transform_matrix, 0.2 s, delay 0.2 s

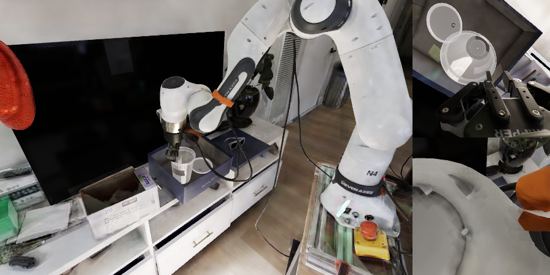R 617 123 189, 16 -14 -98, -30 94 -18, 26. Camera 156 681 736, 41 -74 -53, -86 -50 3
matrix: -0.942 -0.297 0.155 0.617 -0.319 0.938 -0.137 0.123 -0.105 -0.179 -0.978 0.189; gripper: 0.026

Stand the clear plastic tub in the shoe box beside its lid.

matrix: -0.993 -0.068 0.094 0.564 -0.084 0.981 -0.175 0.058 -0.080 -0.182 -0.980 0.294; gripper: 0.047
